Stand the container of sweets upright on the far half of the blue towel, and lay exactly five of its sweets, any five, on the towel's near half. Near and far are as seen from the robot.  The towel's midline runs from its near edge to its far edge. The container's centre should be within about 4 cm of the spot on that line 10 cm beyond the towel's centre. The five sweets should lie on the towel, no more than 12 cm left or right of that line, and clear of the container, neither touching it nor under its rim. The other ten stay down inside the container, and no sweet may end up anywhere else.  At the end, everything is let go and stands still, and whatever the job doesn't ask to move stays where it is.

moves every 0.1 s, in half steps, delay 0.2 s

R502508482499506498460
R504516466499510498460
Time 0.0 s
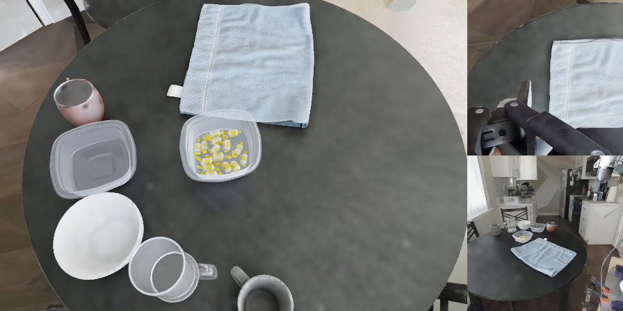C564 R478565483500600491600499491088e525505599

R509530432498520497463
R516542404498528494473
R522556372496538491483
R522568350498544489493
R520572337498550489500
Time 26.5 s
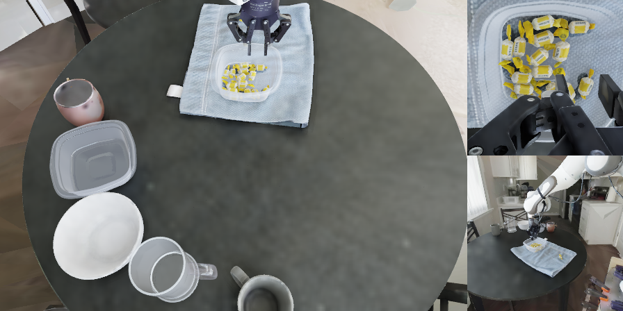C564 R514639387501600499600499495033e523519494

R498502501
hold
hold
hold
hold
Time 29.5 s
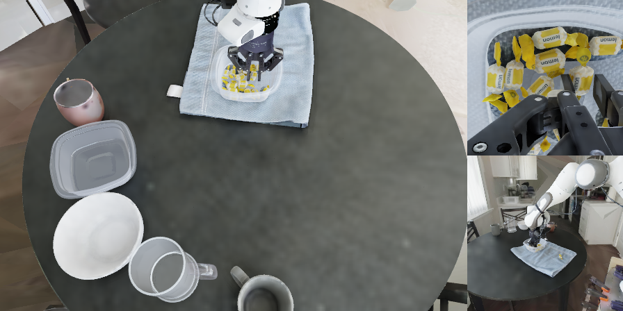C564 R514662387500600500600500494024e522531485

R500498500500498500476
R500498500500498500476
R500498500500498500480
R500498500500500500484
R500484504500500500484
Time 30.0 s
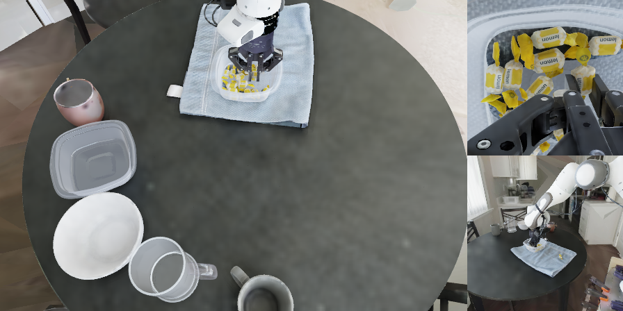C564 R514662387500600500600500495016e522531485

R500470512500500500484
R501448516
R500428522
R501408528
R501396535
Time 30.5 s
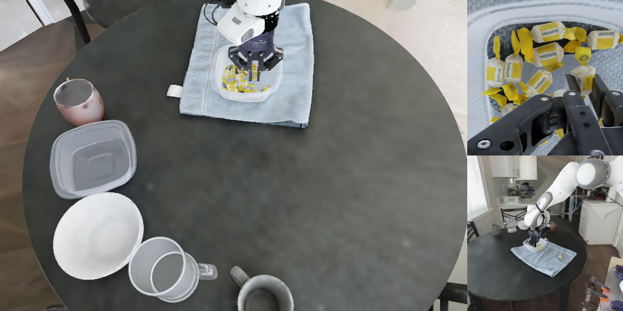C564 R514659386500600498600500495016e522529487

R499404539
R497416540506500501490
R497444540507500503490
R494468539507500503490
R495484537507500503490
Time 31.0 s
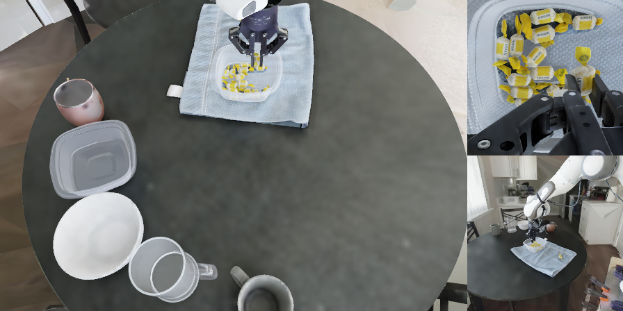C564 R514644385501600497600498495016e522523491

R494492535507500503490
R495492532507500503490
R493490530507500503490
R496488527507500503490
R496488519
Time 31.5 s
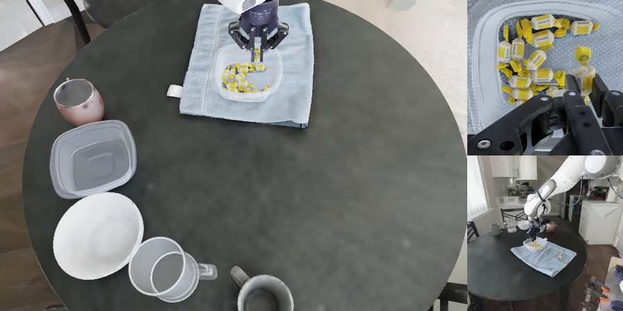C564 R514644388502600498600498495016e522521493

R498490511
R499496506
hold
R499504498
R500504496
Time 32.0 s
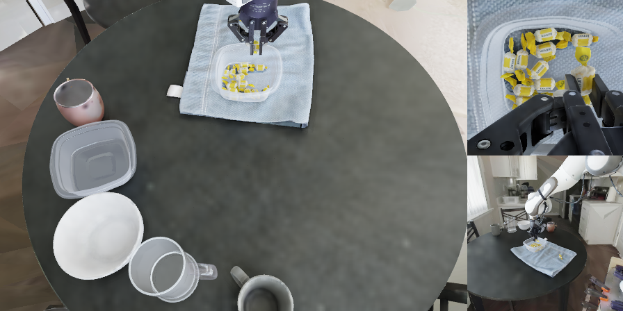C564 R514642391501600500600499495016e523519494

R500504496
R500504496
R500504496
R500504496
R500504496
R500502496
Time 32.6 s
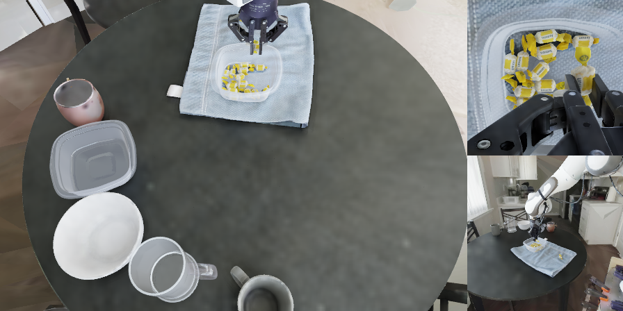C564 R514642391500600501600500495016e523519495

R504502514
R508502535498502501490
R516500573498506501490
R524494606497508499490
R531484644496508500490
R535478672496510500490
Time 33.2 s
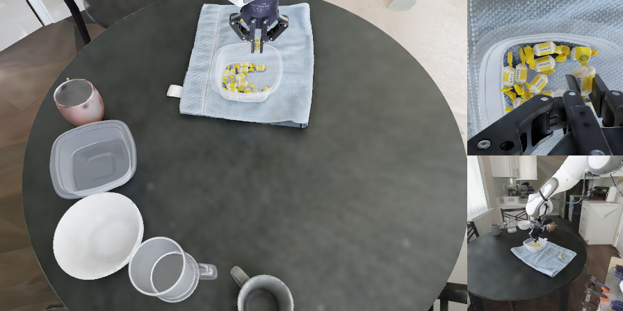C564 R516644397500600502600500492016e524515498

R539478692496512500490
R539482701493512500490
R533516676493512500490
R525552648493512500490
R513572597493510500490
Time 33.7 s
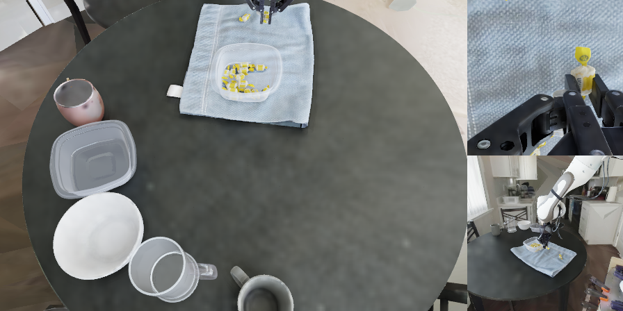C564 R523645427500600503599500485016e525505511

R505582552493510500490
R502570518494508499490
R503562498493506497490
R505542490495504496517
R507526488495502496517
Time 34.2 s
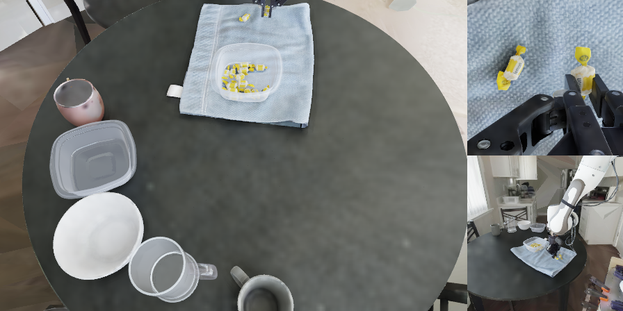C564 R523658440499600502598502481016e526503514

R505510485495502496517
R504502483495502496508
R504500483495502496500
R504500483495502496500
R503502486
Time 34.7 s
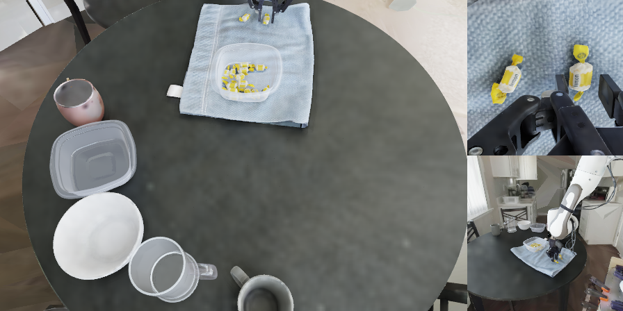C564 R524660440499600502598502480033e527505510

R499504491
R500504496
hold
hold
hold
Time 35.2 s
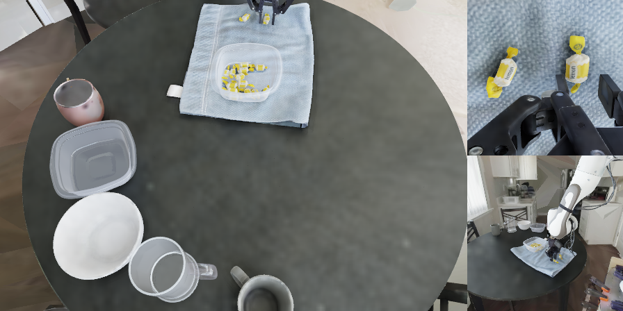C564 R524661439500600500598500480033e526506510

R500478500
R500458500
R498420497500502500500
R495384496501506502500
R479374464503510501500
R464374430504512502500
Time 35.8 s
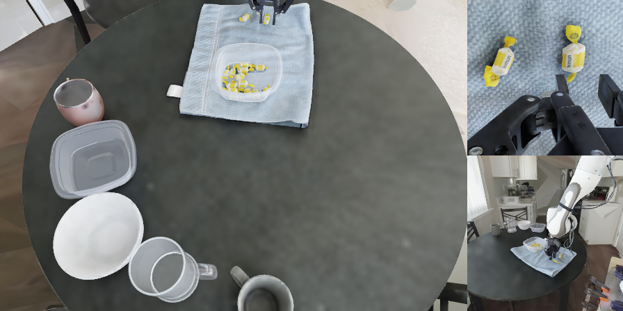C564 R525656436501600498598499480033e526504512

R449412392504514502500
R436450365505514504500
R431484349508514505500
R429506339510514505500
R435518344510514505500
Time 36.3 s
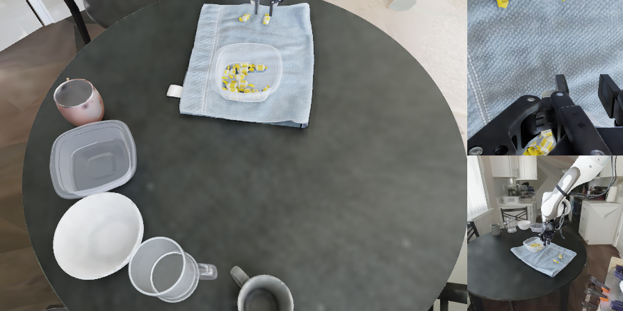C564 R517638416502600496596497474033e524504513

R442520352509514503500
R455516379509512503500
R466510403508512502500
R480504439507510503500
R489500469507508503500
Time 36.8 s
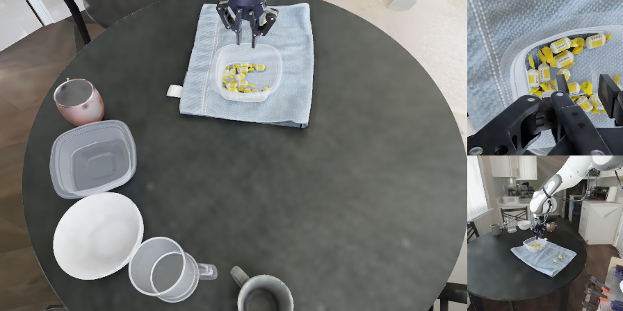C564 R507640391501600497595498469033e522516497

R493496490507506503500
R497494502507506503500
R496492505507506503500
R495492508507506503500
R497494507507504503500
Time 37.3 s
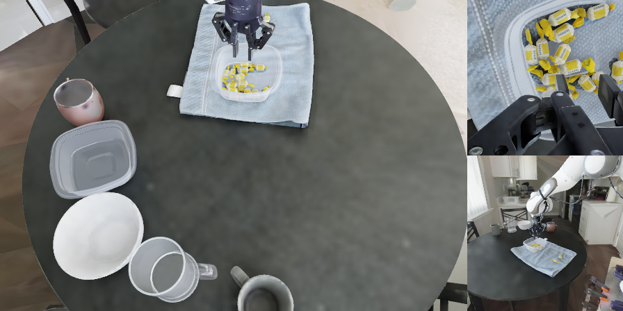C564 R506641386501600498595498468033e521521493

R496496505
hold
hold
hold
hold
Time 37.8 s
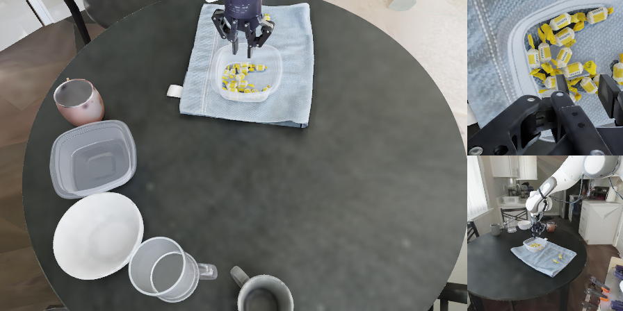C564 R506640387501600500594499465033e521521493

hold
hold
hold
hold
hold
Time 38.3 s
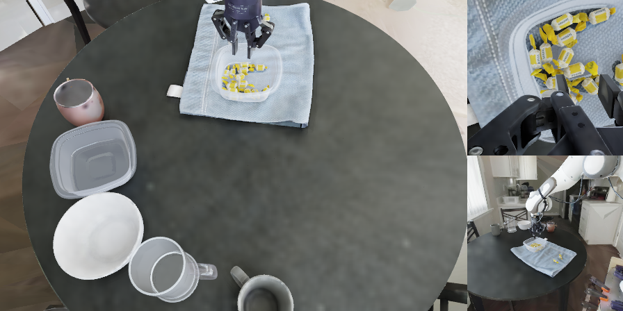C564 R506640387500600501594500466033e522521493

hold
R501518502499500498489
R502538503499500498489
R502568503499500498493
R502594503
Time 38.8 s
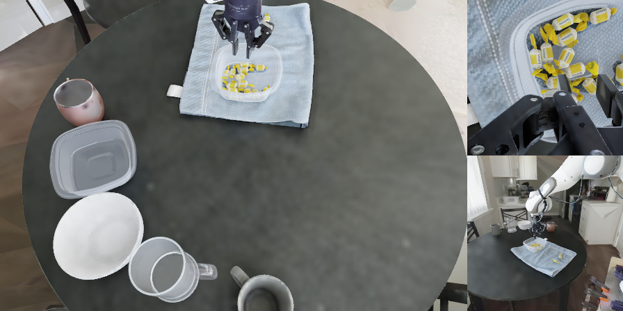C564 R505641387500600501594501466021e522522492

R504596500
R506590498494500499500
R508558495493500497500
R507528493493502497500
R509506492492502495500
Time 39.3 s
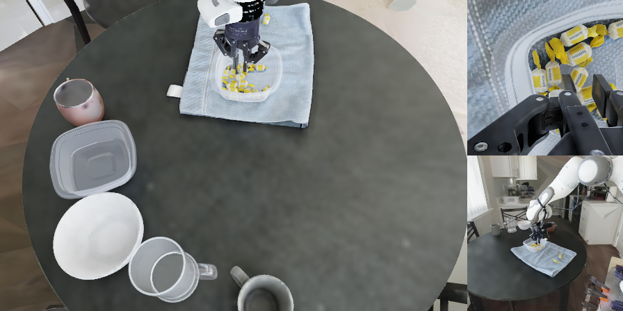C564 R505657389498600503594503466022e522527488

R508496490492502495500
R508496490492502495500
R509496492492502495500
R509508496495502496500
R506520501
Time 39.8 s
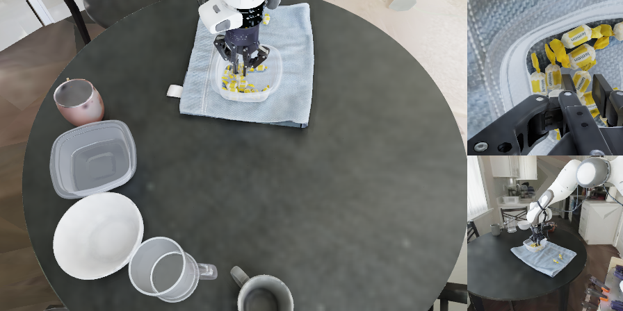C564 R505657388498600501594502466022e522529487

R503530505
R500538504
R502532503
R501522502
R501514502
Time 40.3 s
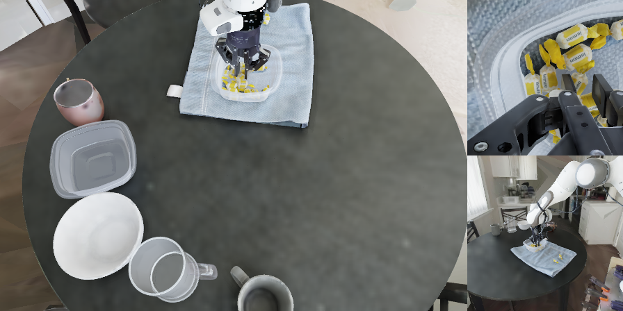C564 R506661388499600500594501465022e522530486

R502508499
R500506500
R500506500
R500506500
R500506500
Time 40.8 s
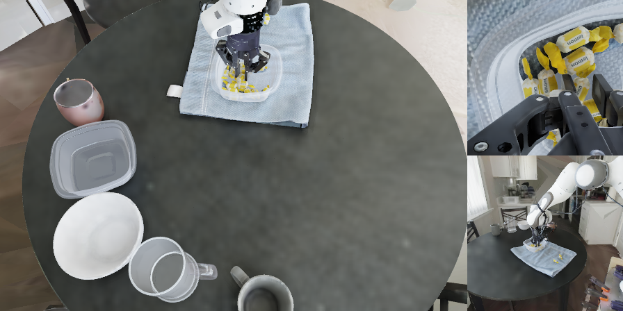C564 R506662388499600500594501465022e522531486

R500504500
hold
hold
hold
R500500500500498500478
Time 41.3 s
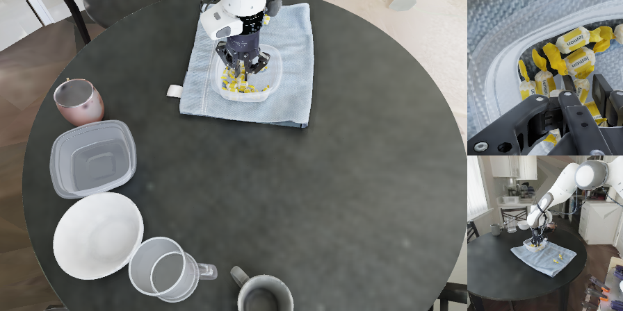C564 R506663388500600500594500465022e521531485

R500500500500498500478
R500500500500498500482
R500498500500500500486
R500484504500500500486
R500470512500500500486
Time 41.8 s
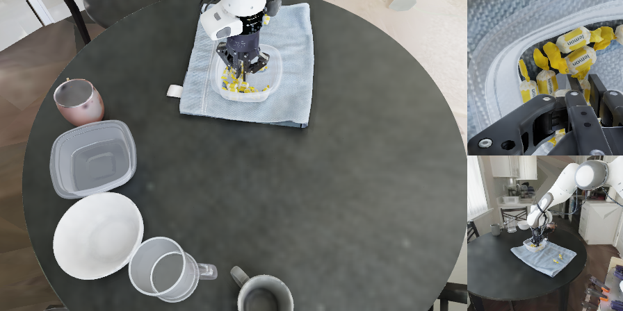C564 R506663388500600500594500466014e521531486

R503448515
R501426521
R502406525
R502394529
R502402532
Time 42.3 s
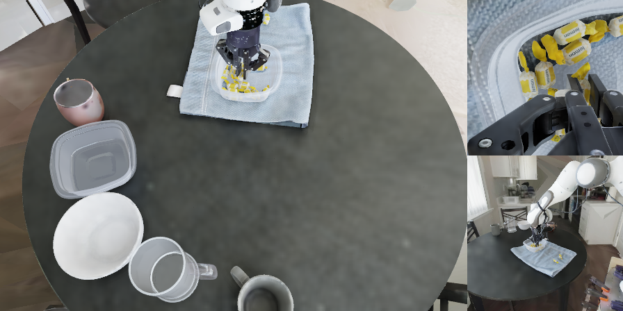C564 R506657387500600498594499466014e521528488

R498414534507500500490
R496444534508500502490
R495466532507500503490
R495484529507500503490
R495490529507500503490
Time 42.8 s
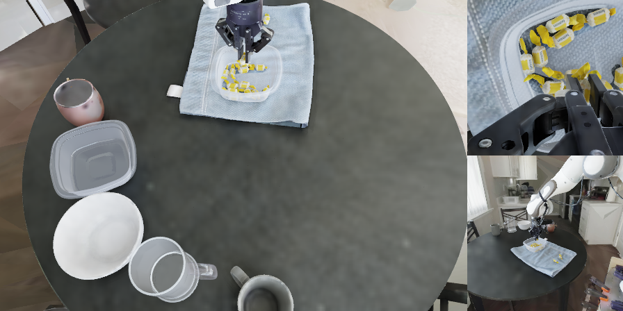C564 R507644387502600497594497465014e521521492

R495490525507500503490
R494486523507500503490
R494486520505500504490
R495486515
R499492510
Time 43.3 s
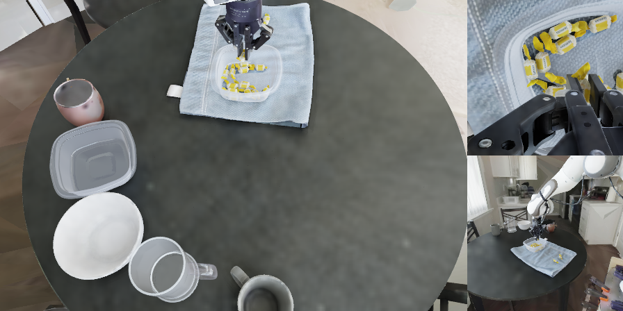C564 R506643390502600499594498465014e521520493

R502498506
hold
R499504498
R498504497
R498502494
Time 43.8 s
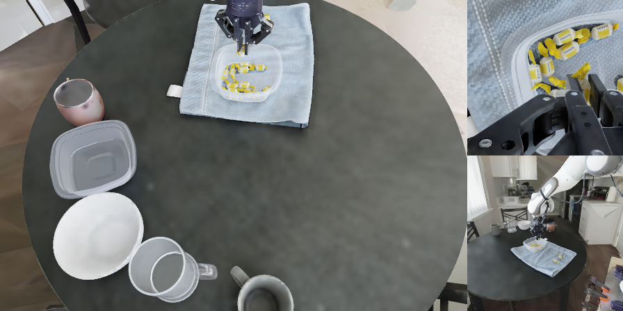C564 R506642391500600500594500466014e522519495

R500502496
R500502496
R500502496
R500502496
R500502496
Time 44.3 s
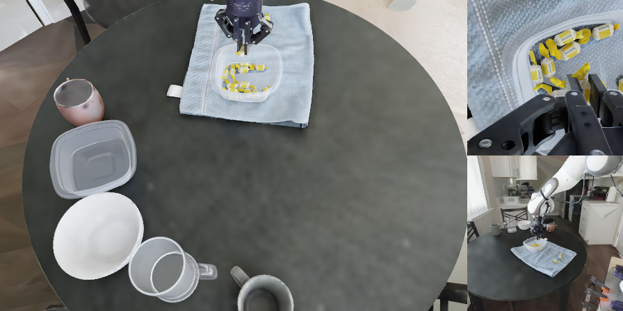C564 R506642391500600500594500465014e522518495

R496502512500504500490
R493500530500510500490
R486498564500520500490
R484494594497528499490
R482488626497536499490
R480482653496542498490
R483492658494548499490
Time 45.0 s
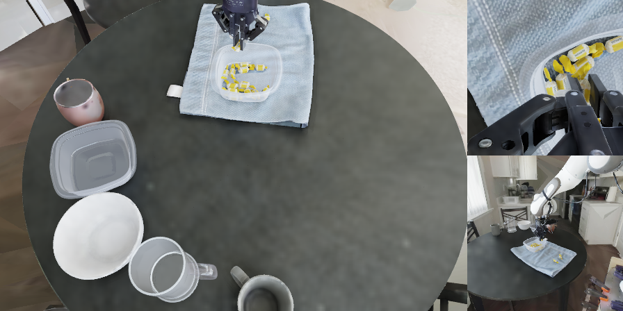C564 R503644401499600502589502454014e522515499

R487502656494550499490
R495536625493548497490
R500564595493544497490
R504576557493536497490
R504578528494528499490
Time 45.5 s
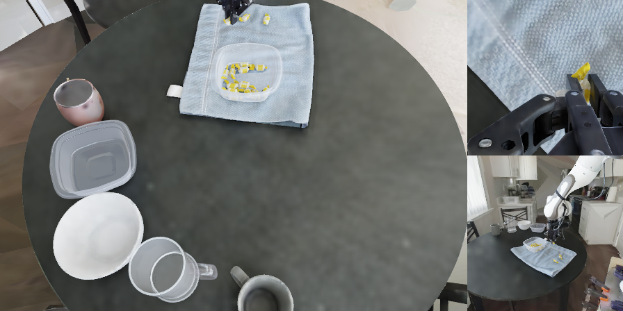C564 R499648425499600502572502430014e522506509

R503568505494518499490
R505560492494512499490
R504542488494508499519
R504526488496506498519
R503514486496504498519
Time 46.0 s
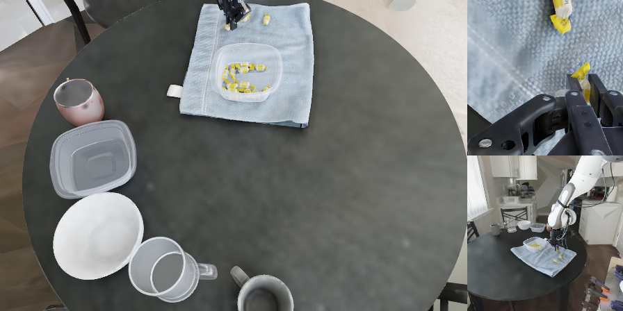C564 R499659431499600502564502423014e522508506

R504506483493504497510
R502506482493504497500
R504506483495504496500
R501506487
R497506492
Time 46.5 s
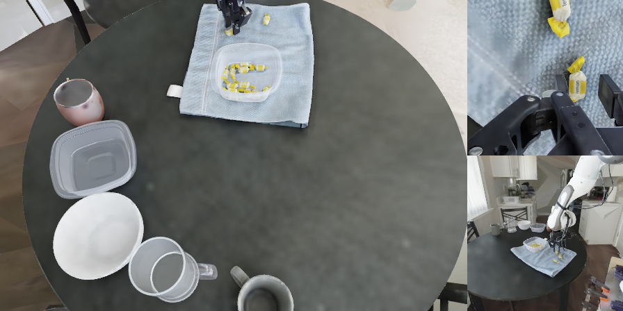C564 R499660430499600501562501421033e522510504

R495504496
R496502498
hold
hold
hold
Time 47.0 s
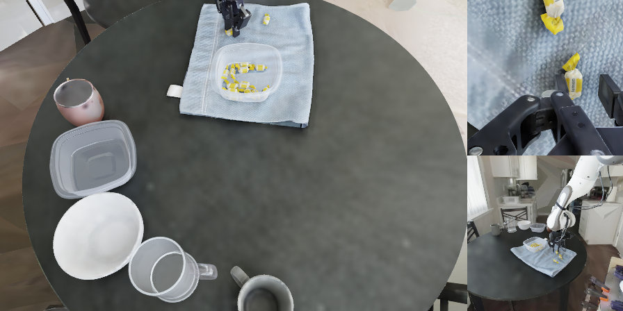C564 R499661429500600500561500421033e522510504

R501482502
R501464502
R502430499501508502500
R503398501501514502500
R507380478503526501500
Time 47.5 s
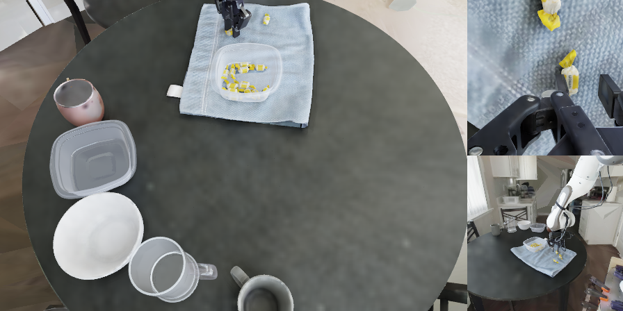C564 R499659427500600499562499421033e522509505

R513374458504536500500
R519404419506544501500
R521438389507548503500
R520472368508548505500
R517498353510548505500
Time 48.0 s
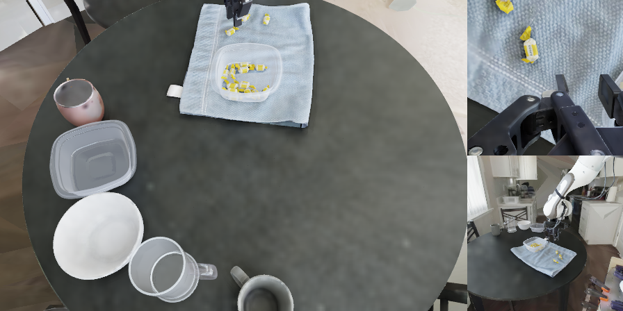C564 R502640415502600496544495410033e524507508

R510514358510546505500
R508518366510542505500
R506516391508536505500
R505510411508530505500
R501504447507520503500
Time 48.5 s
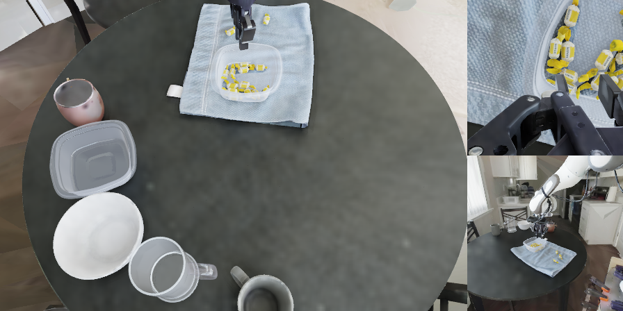C564 R506639390501600497521497402033e526517497

R499498472507514503500
R496496491507510503500
R497494502507508503500
R499494506507506503500
R498494508507506503500
